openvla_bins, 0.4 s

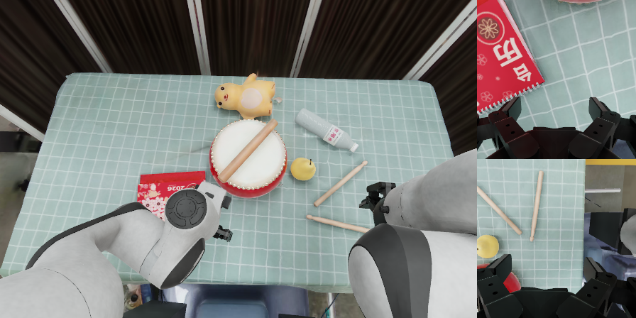R 253 139 523, 1 38 92, -10 92 -38, 85. L -87 197 751, 0 35 94, 93 35 -13, 85. Camera 844, 0 -36 -93

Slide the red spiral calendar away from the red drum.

128 128 128 128 128 128 255 75 78 147 128 123 114 255
